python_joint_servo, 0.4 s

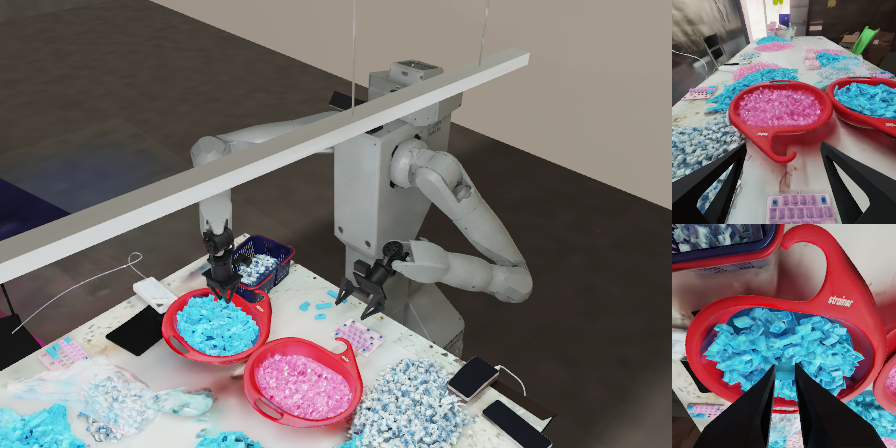R joints -87 -36 93 90 8 41 83, 623 -76 147, 1 0 -100, -10 100 0, 23. L joints -20 39 -1 -147 54 41 -45, 442 254 188, 93 1 -36, 0 -100 -3, 89. Torso joints -431. Base. Head 0 55. Camera 1411 1083 1344, -61 -56 -56, -67 74 0
right.servo_j([-1.520, -0.625, 1.618, 1.571, 0.135, 0.714, 1.452])
right.gripper.move(0.023)
left.servo_j([-0.353, 0.683, -0.021, -2.561, 0.950, 0.723, -0.780])
left.gripper.move(0.089)
torso.move(-0.431)
base.move(0.000, 0.000, 0.000)
head.move(0.000, 0.952)

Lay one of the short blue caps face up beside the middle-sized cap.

right.servo_j([-1.520, -0.613, 1.618, 1.662, 0.126, 0.605, 1.466])
right.gripper.move(0.015)
